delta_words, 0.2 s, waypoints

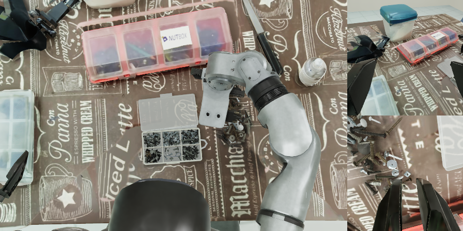R 86 891 197, 0 100 -2, -98 1 20, 14. L -279 694 63, 43 26 87, 90 -4 -43, 82. Camera 923, 0 99 16, 100 0 0

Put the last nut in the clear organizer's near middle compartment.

R right 1 down 8 away 4 tipaway 1 cw 1 close 1 L right 0
